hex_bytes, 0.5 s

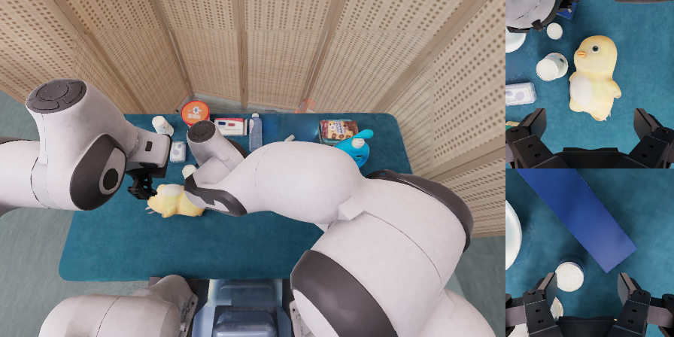R -120 774 274, 0 100 -1, 43 0 -90, 60. L -254 553 199, -1 100 2, -5 2 -100, 85. Camera 871, 1 93 37, 100 -1 0

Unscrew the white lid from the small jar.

7897718D78008008004B4800800800800800800000
